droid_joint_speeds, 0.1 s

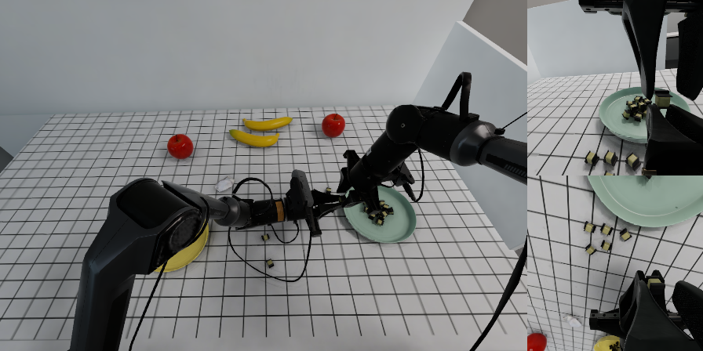R joints 17 99 -75 16 62 89, 334 -143 123, 10 22 -97, -98 -16 -14, 30. L joints -36 131 -66 50 -64 -13, 336 -130 95, 17 -98 -5, -98 -16 -13, 12. Camera 28 33 583, 63 2 -78, 0 -100 -3

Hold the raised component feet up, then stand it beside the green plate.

[0.05, -0.11, -0.02, -0.07, 0.15, -0.07, 0.70, 0.19, -0.20, 0.28, 0.10, -0.02, 0.09, 1.00]
